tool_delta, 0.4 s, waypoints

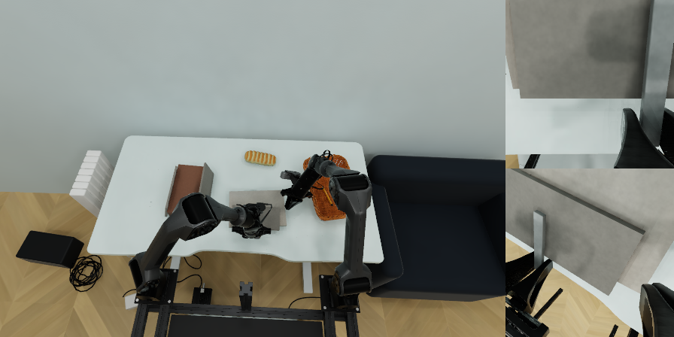R 155 1044 465, -41 83 -37, 85 50 18, 0. L 10 1091 367, 1 99 15, 100 0 -5, 19. Camera 1138, 1 85 52, 100 -1 0

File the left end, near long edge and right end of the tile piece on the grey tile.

R500500500500500500500 L501502501500500500488
